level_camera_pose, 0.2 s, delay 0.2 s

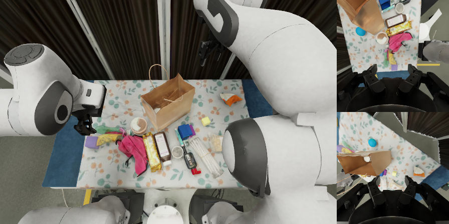R 155 577 472, -14 96 -24, 82 25 52, 70. L -269 581 222, 1 100 -2, -4 -2 -100, 85. Camera 901, -2 92 39, 100 2 0
R539644368486596476582525552070 L433645305501600498496498400085

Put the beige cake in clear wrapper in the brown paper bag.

R544653363476590464590534526085
